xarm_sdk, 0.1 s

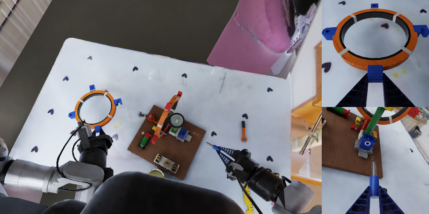R 334 -203 89, 47 76 -44, 84 -24 50, 15. L 297 286 95, 73 35 -59, 47 -88 7, 24. Camera 140 -12 915, 36 8 -93, 23 -97 0
right.set_servo_cartesian([334.4, -202.8, 88.5, 131.4, -48.6, 114.7])
right.set_gripper_position(121)
left.set_servo_cartesian([297.2, 285.7, 95.5, 173.6, -53.6, 33.6])
left.set_gripper_position(198)

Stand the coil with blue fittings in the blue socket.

right.set_servo_cartesian([334.3, -202.9, 88.5, 131.4, -48.5, 114.6])
right.set_gripper_position(0)
left.set_servo_cartesian([299.2, 284.2, 99.1, 173.0, -53.5, 34.1])
left.set_gripper_position(0)
